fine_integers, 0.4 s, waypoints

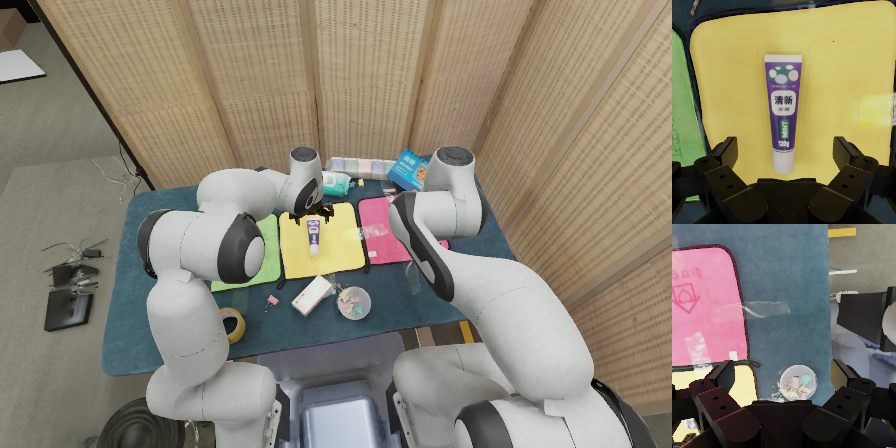R 332 -253 306, -1 1 -100, -100 1 1, 85. L 548 47 113, 0 0 -100, 0 -100 0, 85. Camera -138 -8 1153, 54 -2 -84, -6 -100 -2
33188,-25312,30641,22136,-22262,-168,8499,54751,4666,11340,-31377,-57,24,8499

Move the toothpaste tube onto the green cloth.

33186,-25312,30639,22135,-22262,-169,8499,54421,4843,1898,-31376,-53,17,8500
